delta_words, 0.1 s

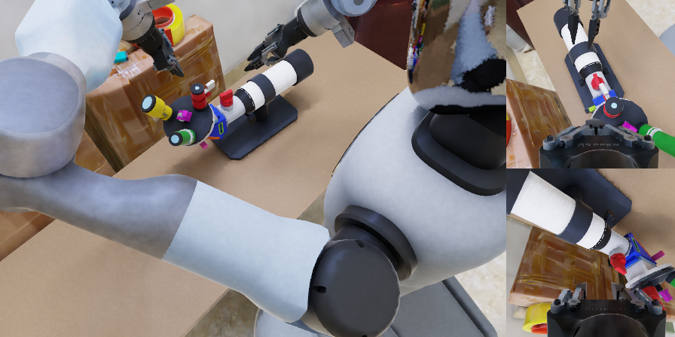R -8 701 712, -70 71 6, -18 -9 -98, 37. L -158 658 635, 27 93 24, 29 16 -94, 0. Camera 1415, 0 86 51, 100 0 0

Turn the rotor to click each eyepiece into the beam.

R tipaway 0 close 1 L left 1 down 8 near 1 tipaway 0
